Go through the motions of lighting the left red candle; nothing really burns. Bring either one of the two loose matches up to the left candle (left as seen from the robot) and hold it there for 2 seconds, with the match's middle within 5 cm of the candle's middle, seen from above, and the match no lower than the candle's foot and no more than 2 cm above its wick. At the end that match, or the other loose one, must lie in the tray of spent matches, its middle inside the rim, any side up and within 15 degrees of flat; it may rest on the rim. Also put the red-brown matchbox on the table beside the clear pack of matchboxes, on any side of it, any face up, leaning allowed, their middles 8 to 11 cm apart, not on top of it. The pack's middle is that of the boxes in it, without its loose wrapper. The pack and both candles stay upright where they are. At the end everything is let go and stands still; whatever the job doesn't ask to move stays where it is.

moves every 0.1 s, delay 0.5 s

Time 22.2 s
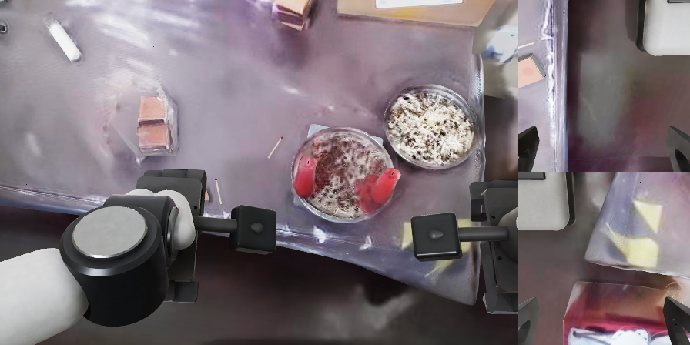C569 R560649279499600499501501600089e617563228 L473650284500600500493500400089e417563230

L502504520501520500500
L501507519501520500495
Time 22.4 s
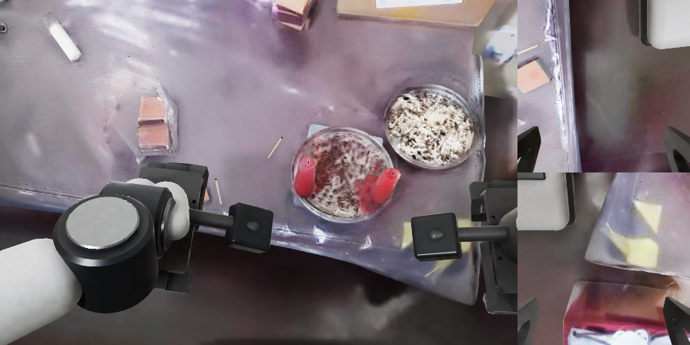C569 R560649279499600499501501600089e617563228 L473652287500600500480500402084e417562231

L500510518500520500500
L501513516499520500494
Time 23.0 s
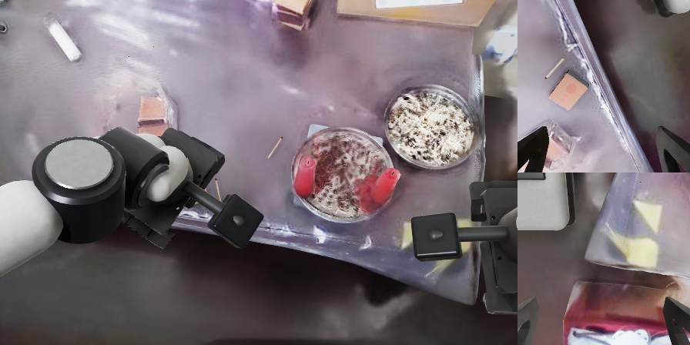C569 R560649279499600499501501600089e617562228 L472656299501600501441501419074e420564236

L504518514500517500500
L505514508500512499500
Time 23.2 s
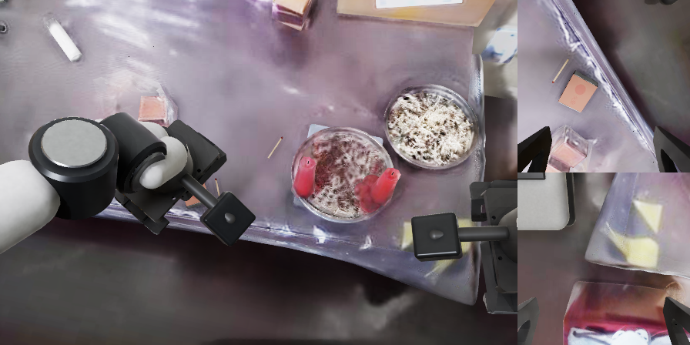C569 R560649279499600499501501600089e617562228 L471658302500600500431501428069e421566238

L505513506500509499500
L503512506500508499500
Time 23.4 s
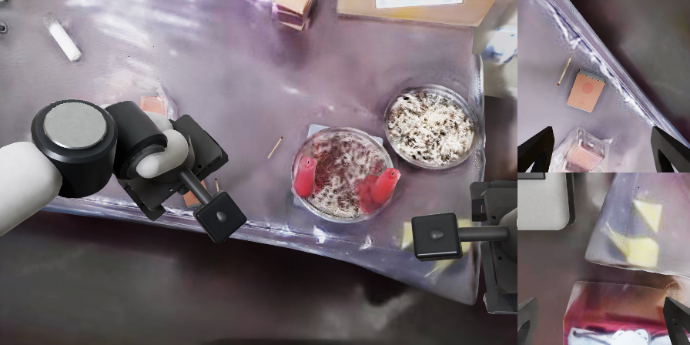C569 R560649279499600499501501600089e617562228 L471661305499600500421500439066e422569241

L504511505500507499500
L504509503500506500500
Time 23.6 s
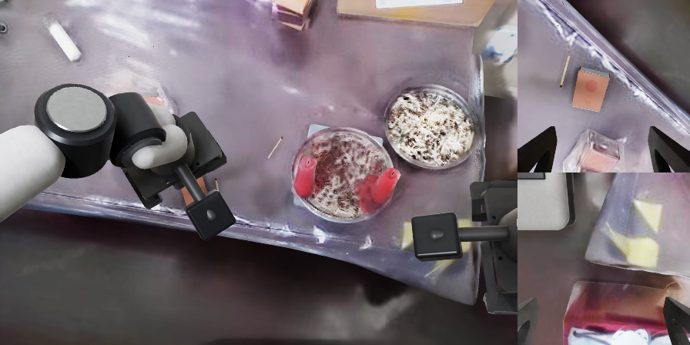C569 R560649279499600499501501600089e617562228 L471664308499600500414499449062e424572244

L504508503500505500500
L503507503500504499500
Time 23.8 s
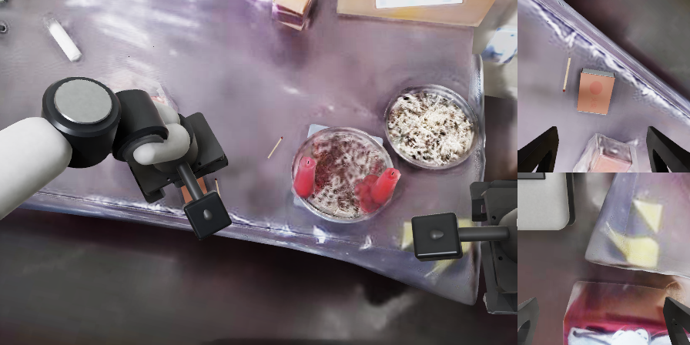C569 R560649279499600499501501600089e617562228 L471667310499600500411499454062e426574246

L503506502501504499500
L503506502501504500500
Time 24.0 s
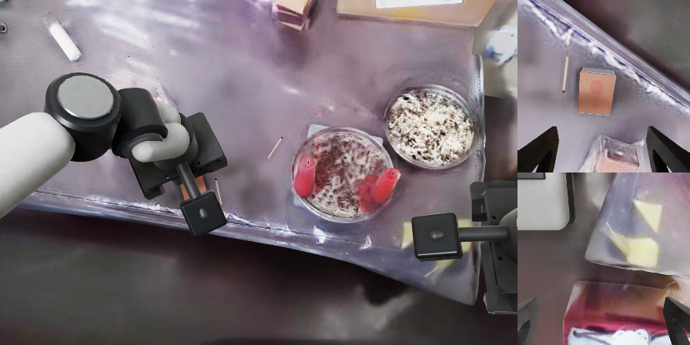C569 R560649279499600499501501600089e617562228 L471669311500600500409500458062e427576247

L503506502500505500500
L503505501500503499500
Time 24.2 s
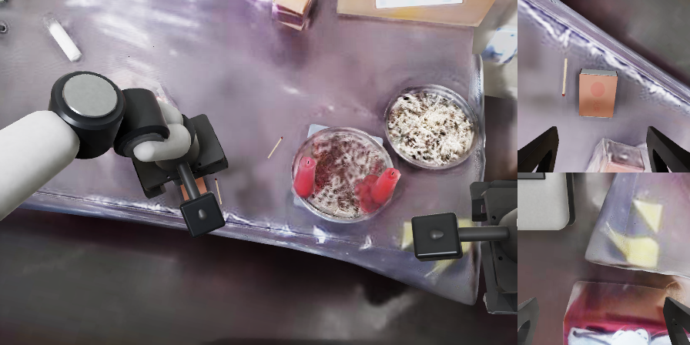C569 R560649279499600499501501600089e617562228 L471670311499600500408499461062e427577248

L503503501
L503501500
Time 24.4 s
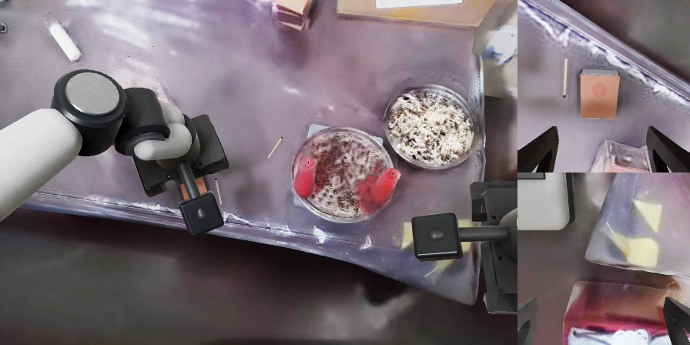C569 R560649279499600499501501600089e617562228 L471671312500600500407500463062e428578248

L502501501
L502501501
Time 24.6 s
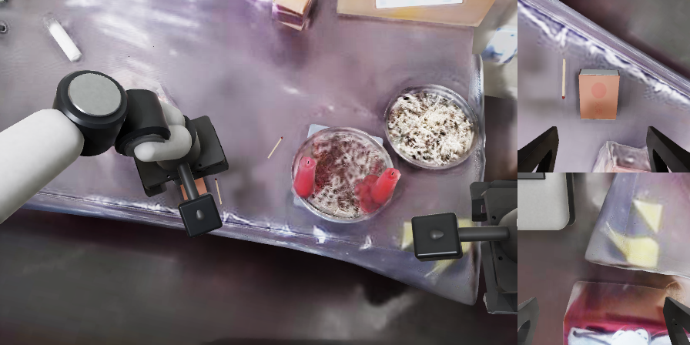C569 R560649279499600499501501600089e617562228 L471672312499600500406499466062e428579249

L502501501
hold
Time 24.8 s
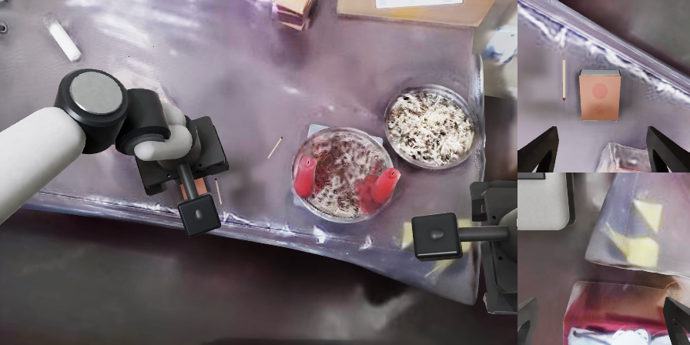C569 R560649279499600499501501600089e617562228 L471673312500600500406500466062e429579249

hold
hold
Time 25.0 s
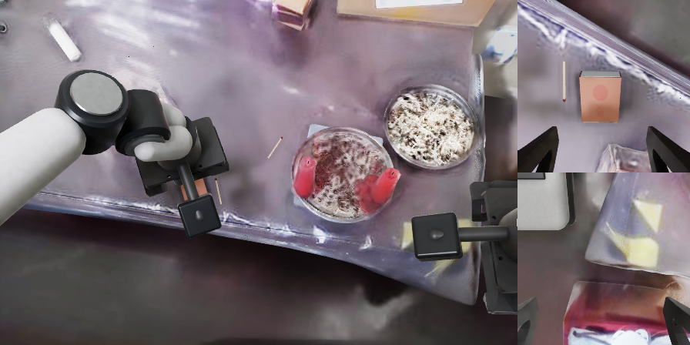C569 R560649279499600499501501600089e617562228 L471673312500600500406500466062e429579249

hold
L501509499500501500489
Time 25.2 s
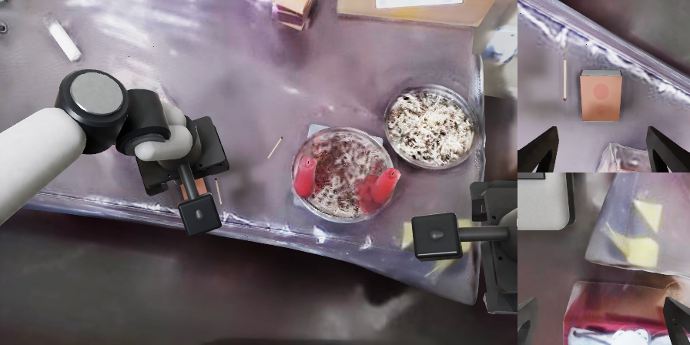C569 R560649279499600499501501600089e617562228 L472673312500600500406500466062e429579249

L501515499500501500489
L501514497499500500495
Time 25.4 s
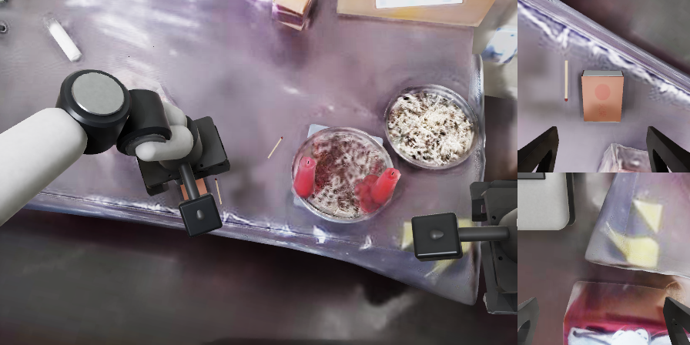C569 R560649279499600499501501600089e617562228 L472673312500600500406500466062e429580249

L502511498
L501509500
L501510500
L501508500
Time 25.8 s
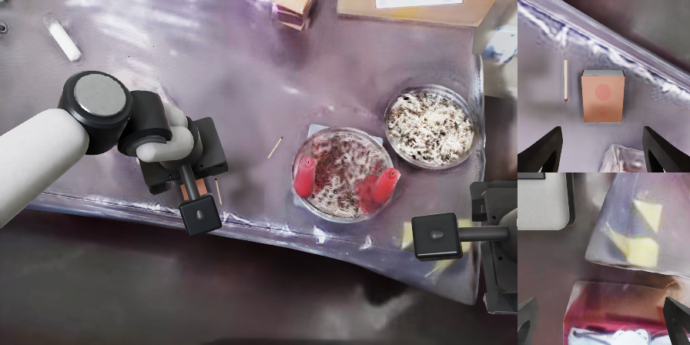C569 R560649279499600499501501600089e617562228 L472676312500600501406500467050e429581250

L501506501
L501505501
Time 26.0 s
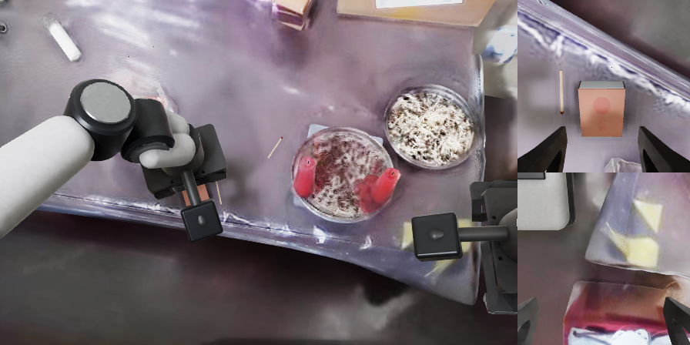C569 R560649279499600499501501600089e617562228 L472678312500600500406500467050e430582250

L500505501
L500506500
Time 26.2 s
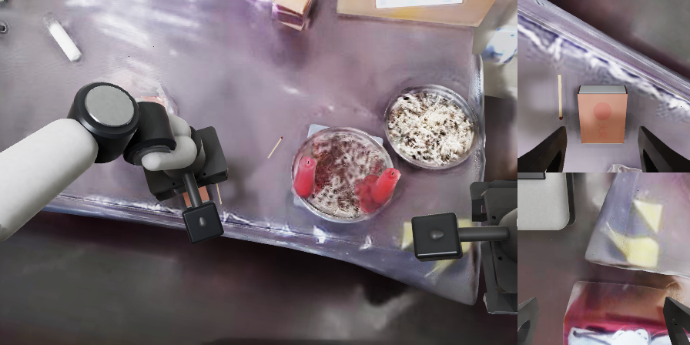C569 R560649279499600499501501600089e617562228 L472680312500600500406500467050e430583250

L501505500
L501502501500500500478
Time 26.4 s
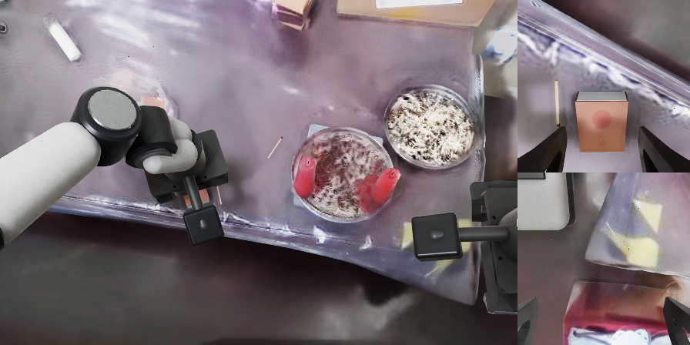C569 R560649279499600499501501600089e617562228 L472682312500600500406500467050e431584251

L501500501500500500478
L499499502501500500489
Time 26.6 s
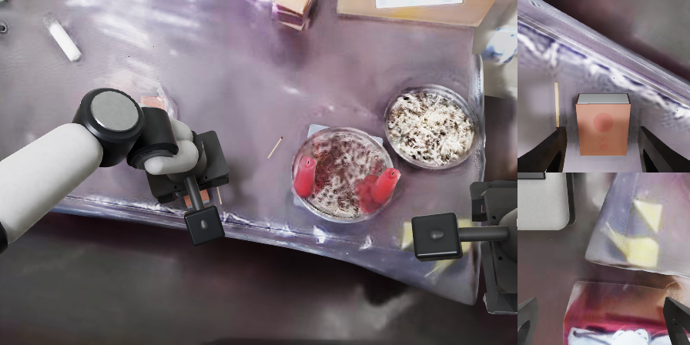C569 R560649279499600499501501600089e617562228 L472683312500600500406500467050e431585251

L499499501501500500495
L500499501500500500495
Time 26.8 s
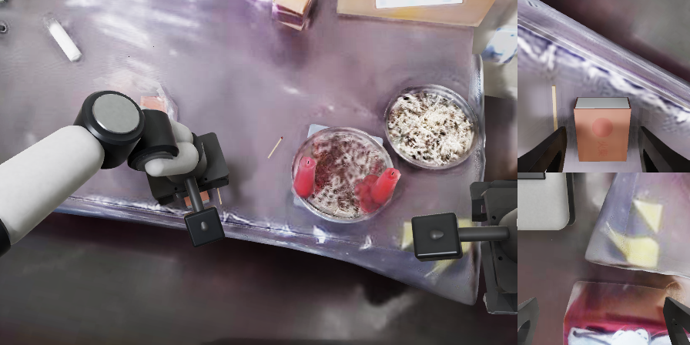C569 R560649279499600499501501600089e617562228 L472684311500600500405500467050e431586251

L500500500500500500495
L499499500500500500505
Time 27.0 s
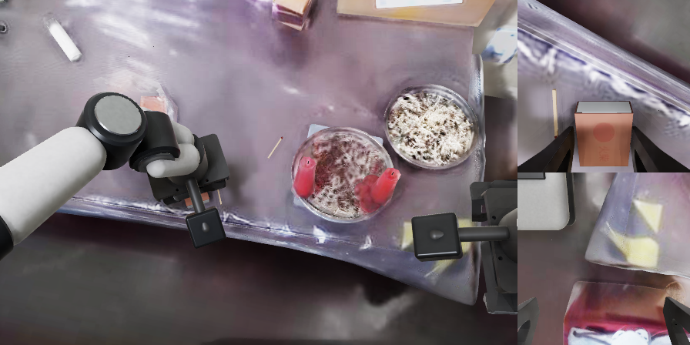C569 R560649279499600499501501600089e617562228 L472684311500600500406500467034e432586251

hold
hold
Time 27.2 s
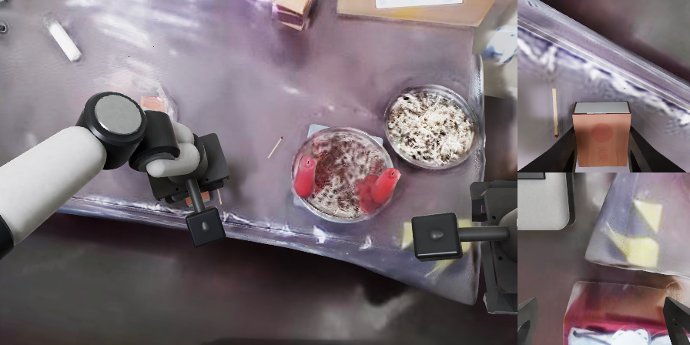C569 R560649279499600499501501600089e617562228 L472684312500600500405500467034e432586251

hold
L500490501
L500480501
L490479505
L481484510
L481492508
L490502504
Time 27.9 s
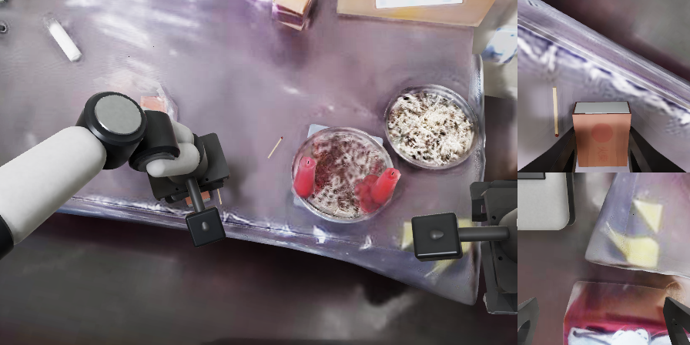C569 R560649279499600499501501600089e617562228 L473684312500600500405500467034e431585251

L497509501
L499511500
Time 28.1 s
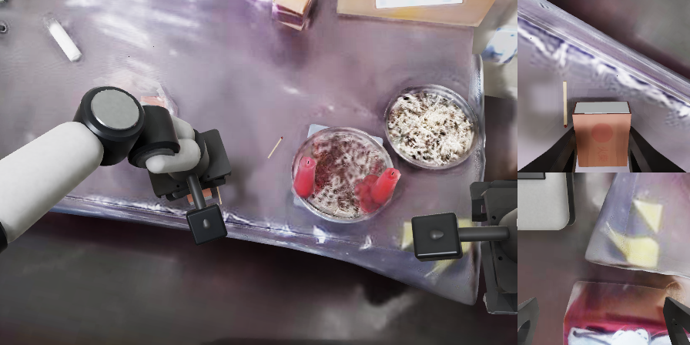C569 R560649279499600499501501600089e617562228 L473680312501600500405501468034e431584251

L502511498
L502509499
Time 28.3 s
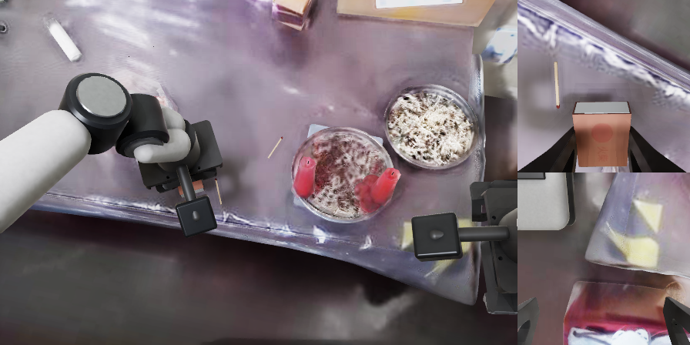C569 R560649279499600499501501600089e617562228 L469677314500600500405500468034e430582251

L500507501
L500507501
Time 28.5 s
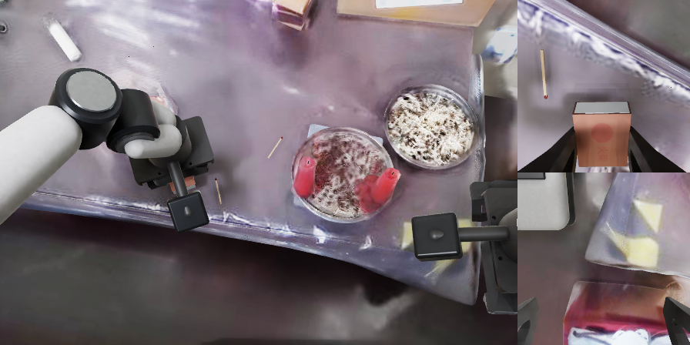C569 R560649279499600499501501600089e617562228 L467678315500600501406500467034e431583251

L501507500
L501507499
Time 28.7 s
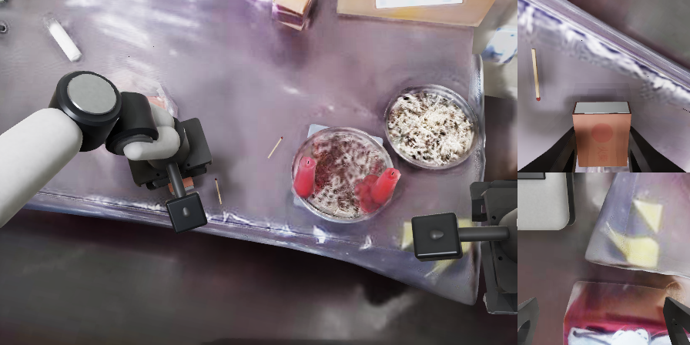C569 R560649279499600499501501600089e617562228 L467680315500600500406500467034e431584251

L501505499
L501503500
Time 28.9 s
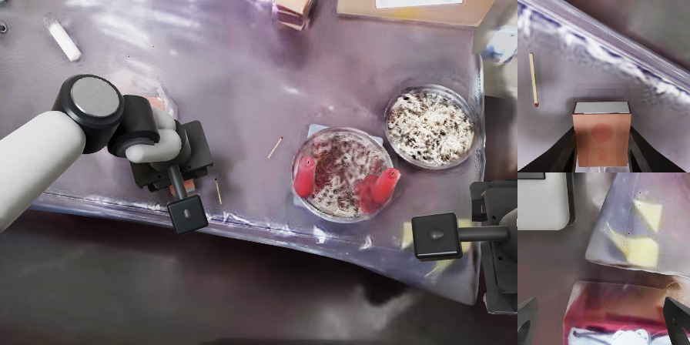C569 R560649279499600499501501600089e617562228 L467681315500600500406500467034e431584251

L501502500
L501502500
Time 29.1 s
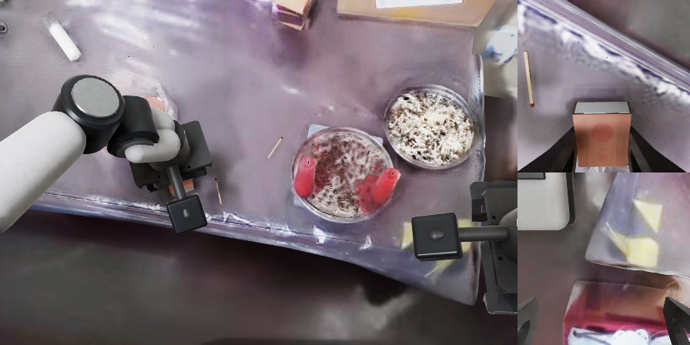C569 R560649279499600499501501600089e617562228 L467682315500600500406500467034e432585251

L501502499
hold
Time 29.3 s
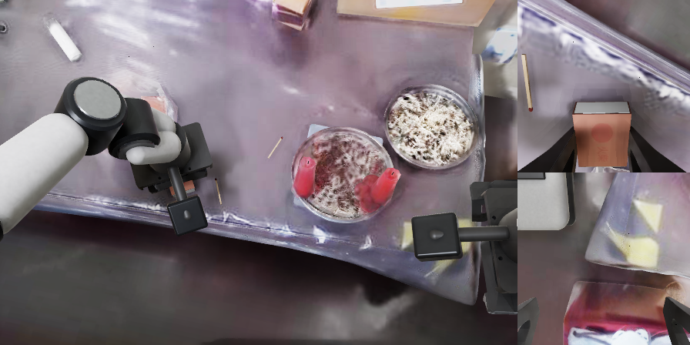C569 R560649279499600499501501600089e617562228 L467683315500600500406500467034e432586252

hold
hold
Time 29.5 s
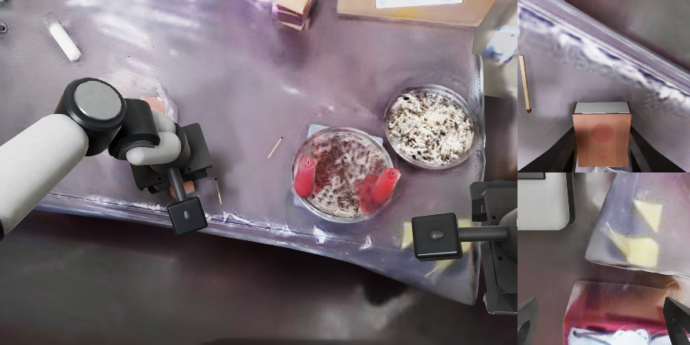C569 R560649279499600499501501600089e617562228 L467684315500600500405500467034e432586252

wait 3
L500500500500500500518
L500500500500500500518
L500500500500500500512
hold
hold
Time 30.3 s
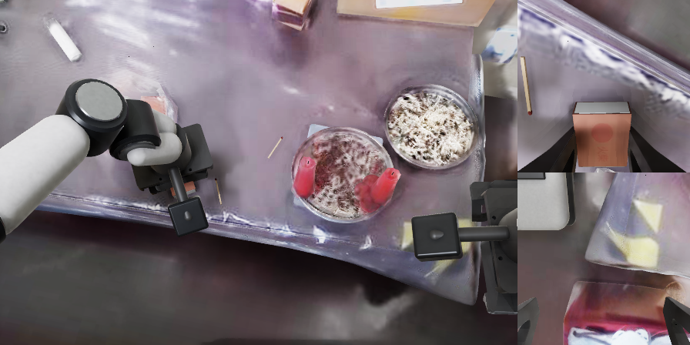C569 R560649279499600499501501600089e617562228 L467684315500600500405500467034e432586252

hold
hold
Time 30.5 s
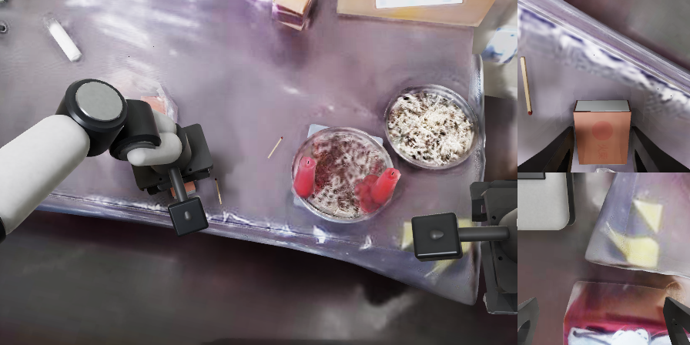C569 R560649279499600499501501600089e617562228 L467684315500600500405500467050e432586252

R491501502500495500500 L500497500
R482502504500491500500 L500494500
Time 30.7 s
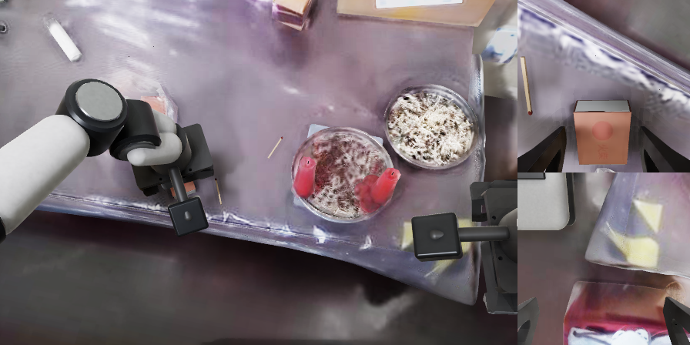C569 R560649279499600499501501600089e617563228 L467684315500600500405500467051e432586252

R469503506500485501490 L499487501
R464502509501482500490 L500482500
R473501506501487500495e486497520 L497484501
R472500507501487501493e484495520 L496479501
R469500511502484500493 L496472499
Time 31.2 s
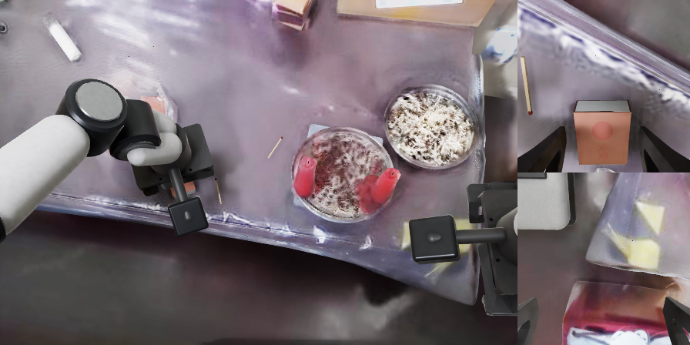C569 R558650279500600498496502600089e616564230 L467684315500600500405500468051e432586252

R472499509502487500500 L496474502
R471501505500486500493 L492474501
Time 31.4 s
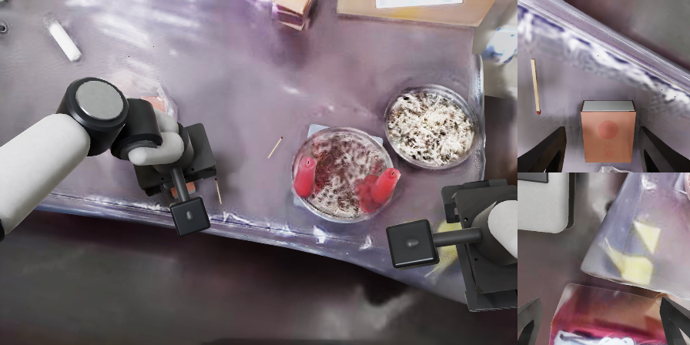C569 R551651280500600498484502599079e613565234 L468681315501600500405501468051e432585251

R469502507500484500493 L491472497
R473501506500487500500 L492478497
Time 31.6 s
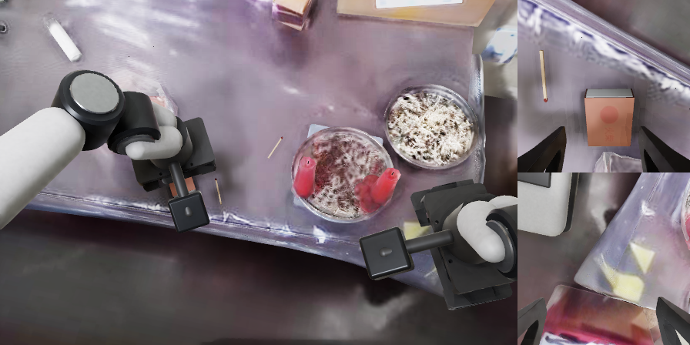C569 R547652280500600497476503597076e611565238 L468678315501600500405501468051e431582251

R472501505500487500493 L487478498
R469503507501484500493 L485477492
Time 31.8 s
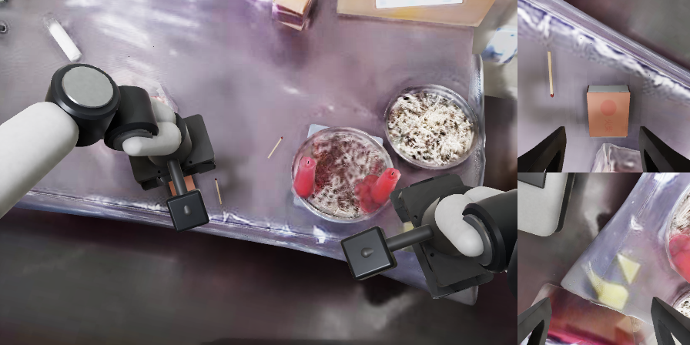C569 R540652282499600499466501594071e608565241 L468672315501600501405501468051e429579250

R474501505501487500500 L486481493
R472501504500486500493 L483483494
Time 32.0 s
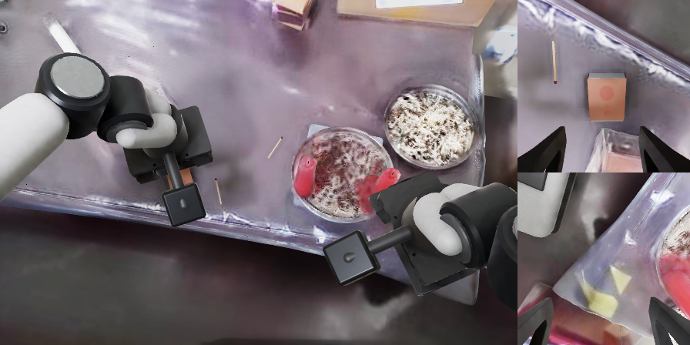C569 R535653284500600499457501590064e605566245 L467668314501600500405501468051e428576249

R470503507500484500493 L481485490
R474501506501487500500 L483488492
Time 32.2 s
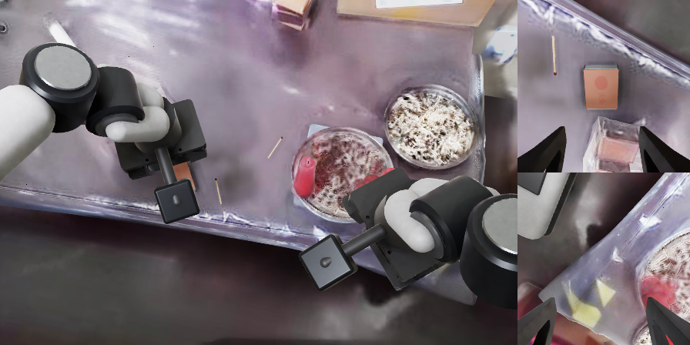C569 R530653285500600498449502586061e602568249 L466665314501600500405501468051e427573248

R471500505501487500493 L483489492
R467502507500484500493 L484489489
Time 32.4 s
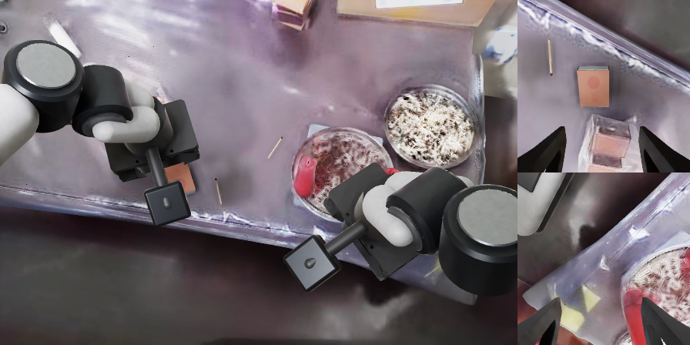C569 R524653285499600499440500580057e599569251 L463661313501600501405501468051e425571246

R473500507501487501500 L485491491
R471500505501487501494 L483490493
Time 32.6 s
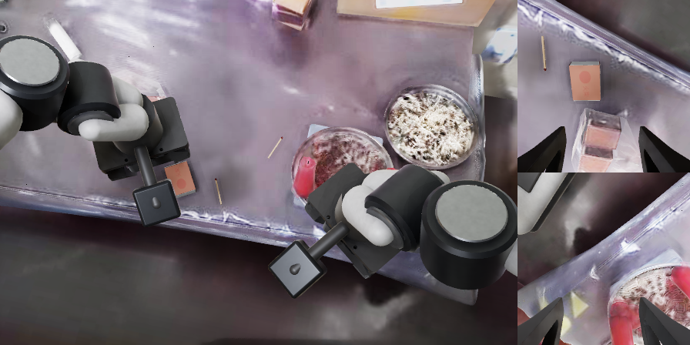C569 R519655287500600498433501574050e596570254 L460659311500600500405500468051e424569244

R469504507500484500494 L483490490
R473502505500487500500 L485492492
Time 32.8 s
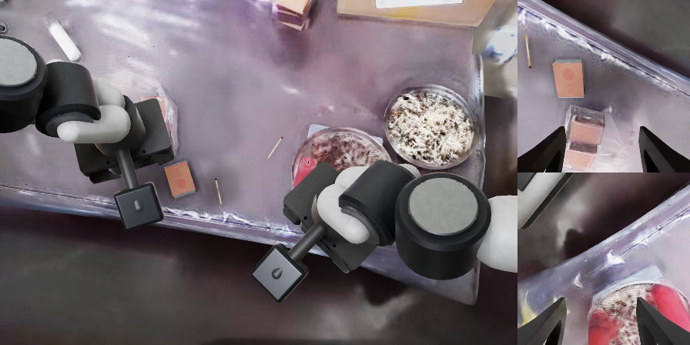C569 R515655287500600498427501568047e592572257 L457657310500600500405500468051e423567242

R472503504500486500494 L483491492
R470507508500483500493 L482490489
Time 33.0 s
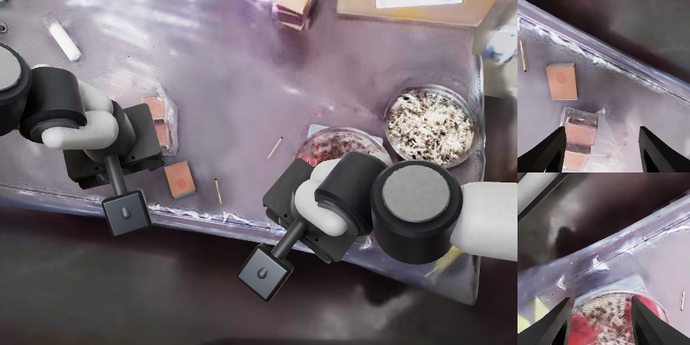C569 R508655289499600499420500560043e588573259 L453656308500600500405500467051e421565240

R466510513500481501491 L477489488
R466511511500479501495 L476489489
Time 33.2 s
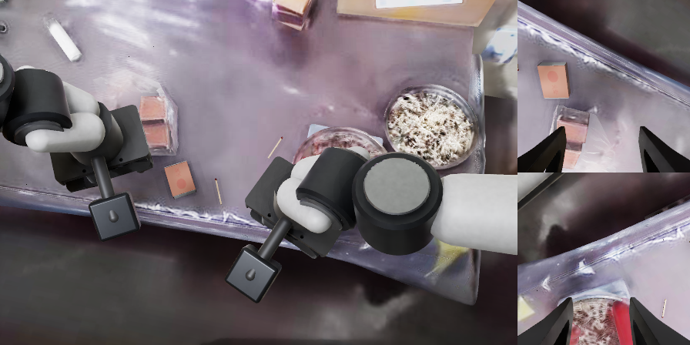C569 R504656291500600499414501551036e584574261 L451654306501600500405501468051e420563238

R472515514500480500494 L479490489
R474517515500480501500 L479490490
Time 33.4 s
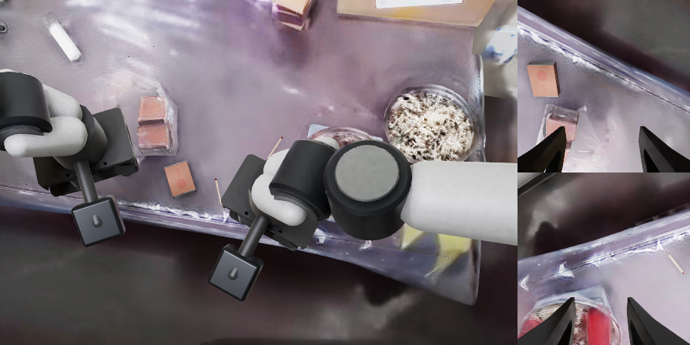C569 R499657291500600499410501543034e580576263 L448653304501600500405501468051e419562236

R479519516500481501500 L480491490
R483519515500483502500 L483491492
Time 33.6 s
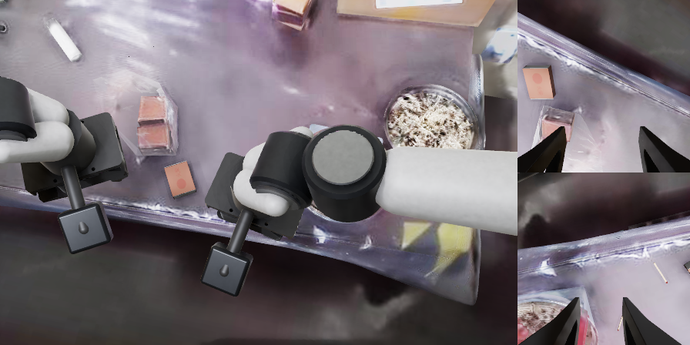C569 R492659295500600499405500530027e574578265 L444652302501600500405501468051e419560234

R486515511500488502500 L488492494
R490512508500491501500 L491493497
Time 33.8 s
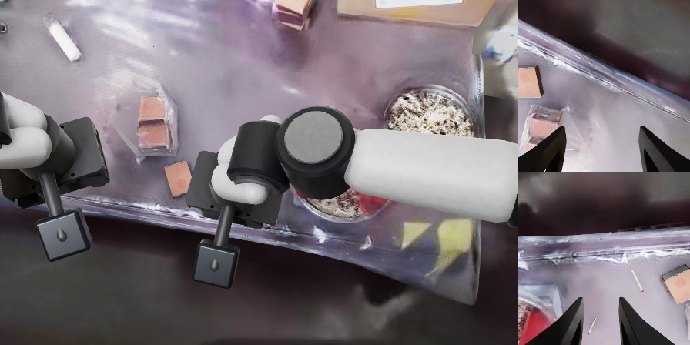C569 R488662298501600500401501516023e568580267 L440650300501600500405501468051e418558231

R493510507499492501500 L493494498
R494509507499494501500 L494495498
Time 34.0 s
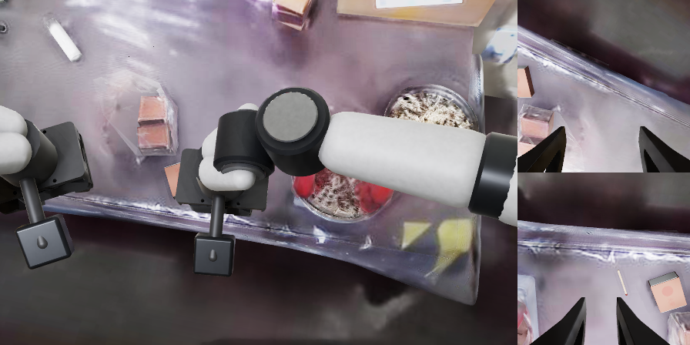C569 R485666302501600500400501502021e561583268 L436649298501600500405500468051e417557229

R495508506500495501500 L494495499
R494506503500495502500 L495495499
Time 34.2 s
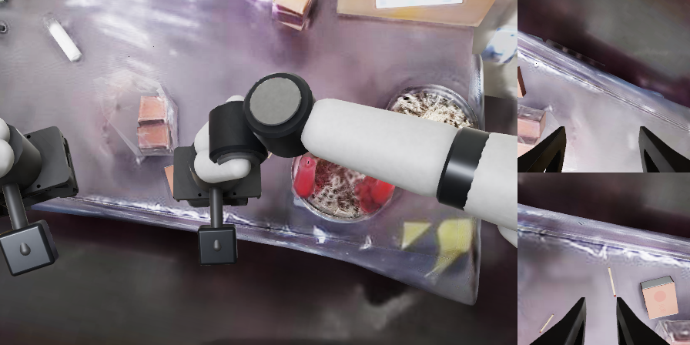C569 R483670305501600500400501493021e556585268 L434648297501600500405500467051e417556228

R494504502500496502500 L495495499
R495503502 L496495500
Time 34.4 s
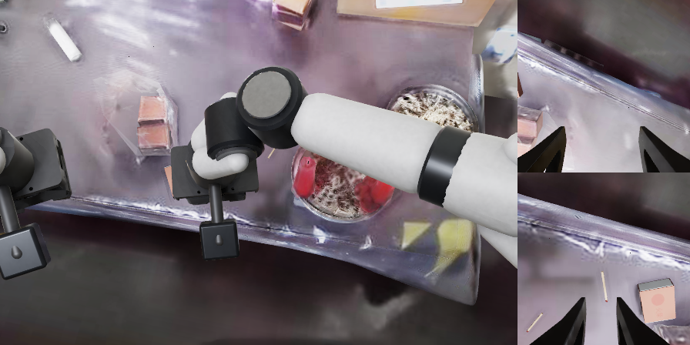C569 R483672307501600500401501487021e552586268 L433648296501600499405500468051e416555227

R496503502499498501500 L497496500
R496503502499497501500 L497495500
